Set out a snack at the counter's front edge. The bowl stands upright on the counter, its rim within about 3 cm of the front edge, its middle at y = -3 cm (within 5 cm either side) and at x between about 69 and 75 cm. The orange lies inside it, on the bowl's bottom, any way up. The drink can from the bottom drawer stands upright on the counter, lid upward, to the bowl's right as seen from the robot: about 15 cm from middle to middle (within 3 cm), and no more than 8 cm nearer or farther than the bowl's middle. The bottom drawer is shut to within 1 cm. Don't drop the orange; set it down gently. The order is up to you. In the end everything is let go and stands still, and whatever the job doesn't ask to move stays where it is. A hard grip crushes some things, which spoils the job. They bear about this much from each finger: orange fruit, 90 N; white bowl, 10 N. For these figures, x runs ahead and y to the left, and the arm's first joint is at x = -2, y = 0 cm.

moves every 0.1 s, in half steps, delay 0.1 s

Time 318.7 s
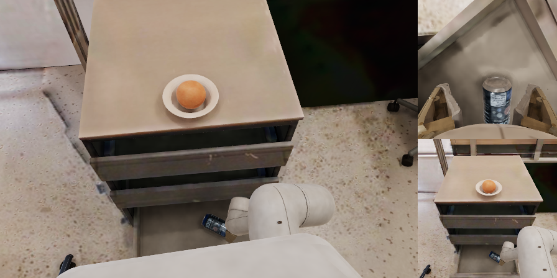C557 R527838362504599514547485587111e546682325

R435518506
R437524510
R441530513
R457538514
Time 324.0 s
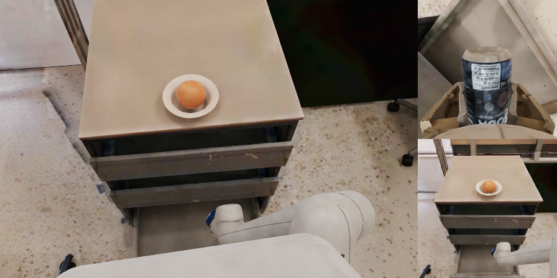C557 R513796352495595530557478579063e562652304

R517374508525514516490
R515374509525514516490
R515374507525514516490
R515374507525514516490
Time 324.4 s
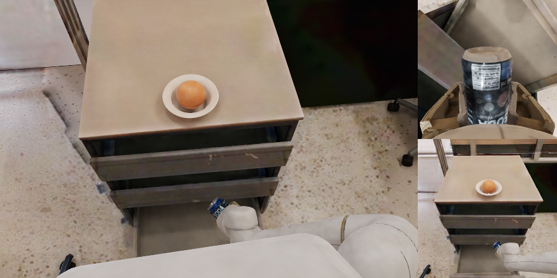C557 R515771353488588547567473569063e573639285

R516374505525514516490
R516376505525514514490
R516376505525514514490
R516374505525512516490
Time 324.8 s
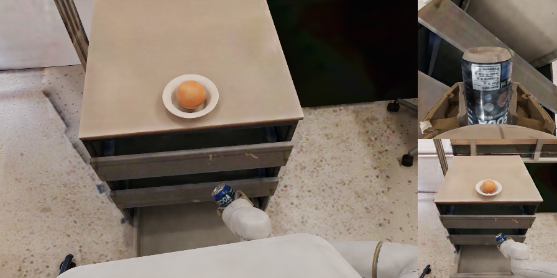C557 R517747354483577562576470557063e579629264

R518374506525512516490
R520374506525514516490
R516374505525514516490
R515374507525514514490
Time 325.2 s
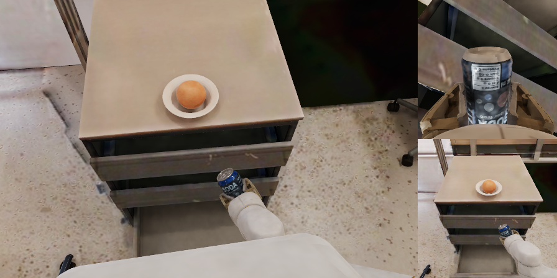C557 R519722355481563575584471545063e580622244

R517374508525514514490
R517372508525514516490
R517372508525514516490
R516374518525514516490
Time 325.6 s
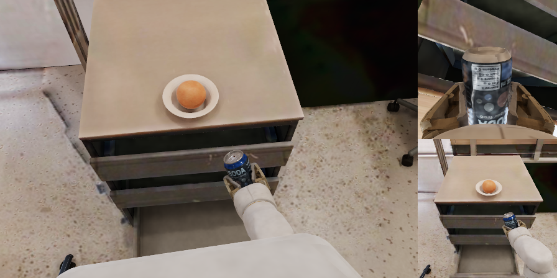C557 R522697356482547586591475532063e578618228

R516376526527516517490
R514388545526516519490
R513404559526514521490
R508432567522512518490
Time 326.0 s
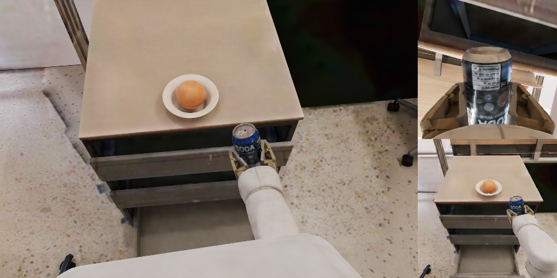C557 R525673362488528595596481518063e578619222

R500452566519510516490
R493468570517508516490
R493474572517506514490
R493482572513506513490
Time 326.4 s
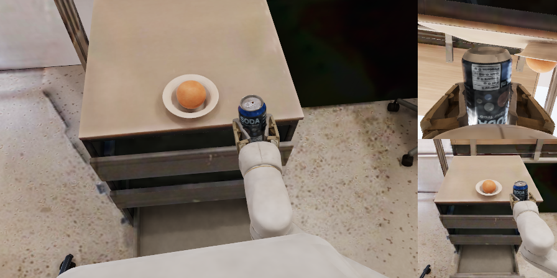C557 R526663375494513599599488508063e585628235

R499486574513506511490
R497486574513506511490
R497490574513506513490
R496496546507504509490
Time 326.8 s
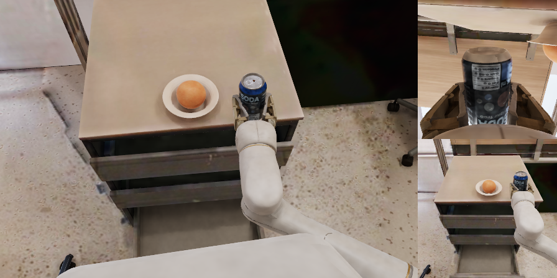C557 R527659389498503600600495502063e588638251

R496512540505502507490
R500514544506504505490
R498520546506504505490
R493512528
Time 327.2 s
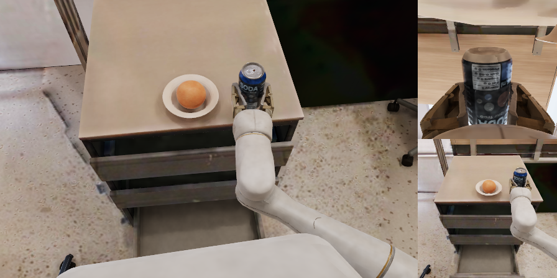C557 R526660398501498600600499499063e588644261

R496518518
R500518516
R500520516
R501516514
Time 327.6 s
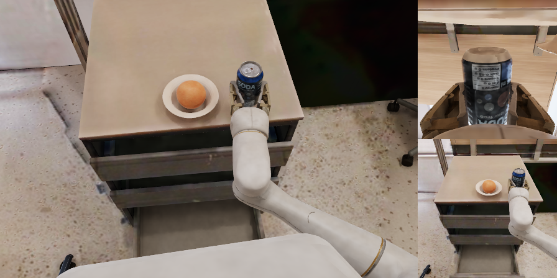C557 R526663401501497600600500499063e588648266

R501514512
R499512510
R499512510
R501510510
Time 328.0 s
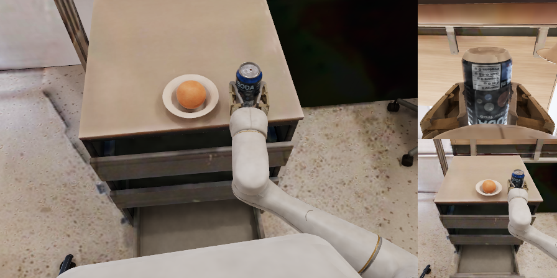C557 R525665403501497600600500499063e588649268

R501512510
R499508508
R500504504e496494504
Re496492502
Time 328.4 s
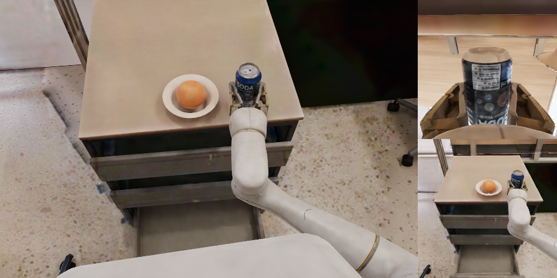C557 R526667404502497600600500498063e588650270

hold
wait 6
R500504500
R500510500
R500510500
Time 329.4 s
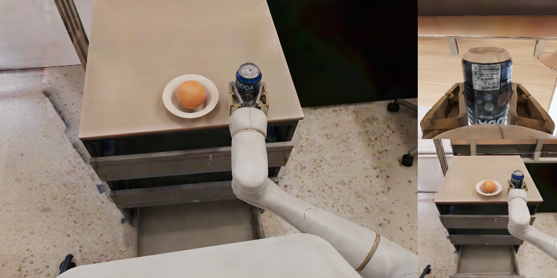C557 R525667404502496600600500498063e587650270

R500514500
R500514500
R500514500
R502514500
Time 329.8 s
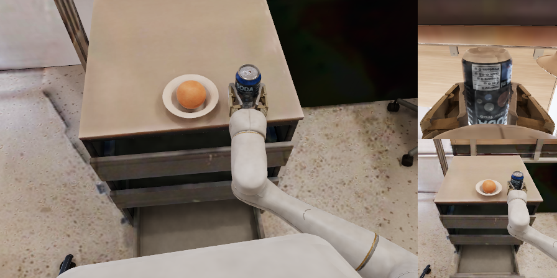C557 R525668404501496600600500499063e588651270

R500514500
R500514500e498496504
R500514500e496494504
R500510500
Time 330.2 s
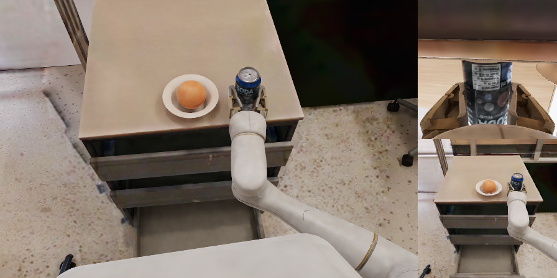C557 R526671405502497600600500498063e588651271

R498506500
R500510500
R500514500
R500516500
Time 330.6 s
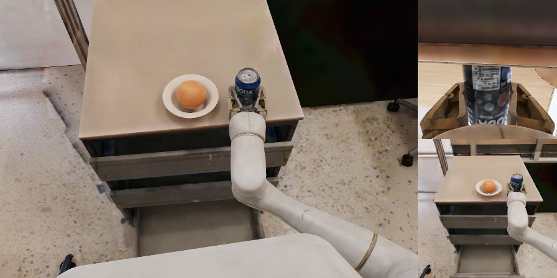C557 R525671405501496600600500499063e587651271

R500518498
R500524498e498496504
R500524500e498494504
R500500500500500500490
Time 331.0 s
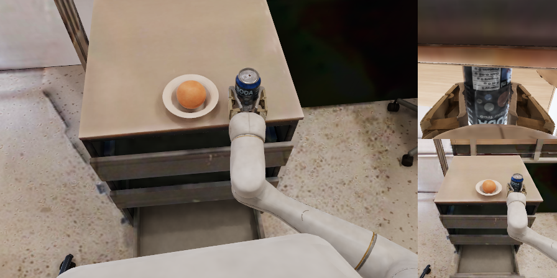C557 R525671404502495600600500498063e587651272

hold
hold
hold
R500502500500500500540
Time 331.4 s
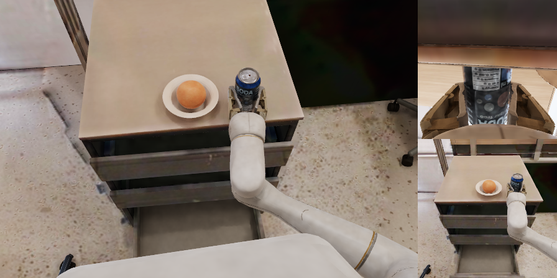C557 R525671405502495600600500498063e587650272

R500502500500500500540
R500504500500500500537
R500504500500500500516
R500504500
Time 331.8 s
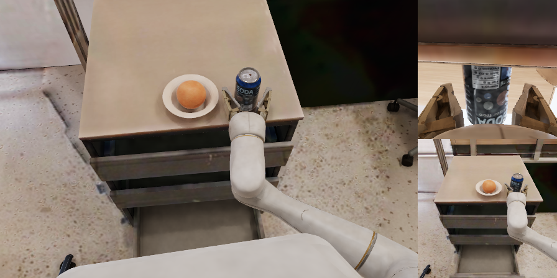C557 R525671405502494600600500498103e587650272

R500504500
R500504500
R500504500
R500502476
R501498452
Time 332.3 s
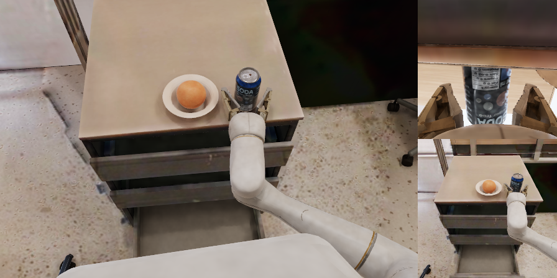C557 R525672404502495600600500498104e587650271

R502492436
R502490432498500500500
R502492432492500499500e500450438
R502488432488502499500e492442431
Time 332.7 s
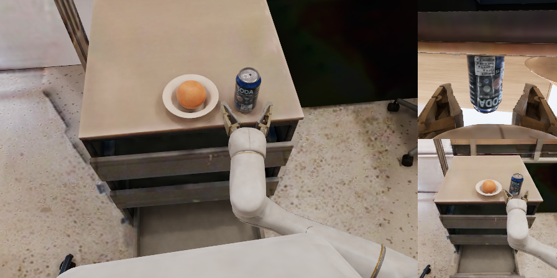C557 R525673392501497600600501499104e589646263

R501484430488500499500
R501486430488500499500
R504490456494502497500
R502488462494500497500
